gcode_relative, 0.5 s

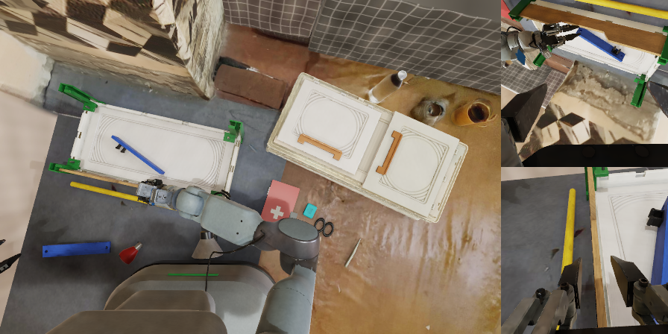R 317 230 110, 17 80 -58, 98 -21 -1, 33. L 153 470 363, 54 -53 -65, 28 84 -46, 101. Camera 303 -199 1137, 9 2 -100, 0 -100 -2

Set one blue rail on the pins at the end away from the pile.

T1 G91 G1 X22.3 Y-20.7 Z30.9 A-7.3 B1.5 C-8.9 S51.6
T2 G91 G1 X0.0 Y0.0 Z0.0 A0.0 B0.0 C0.0 S101.1
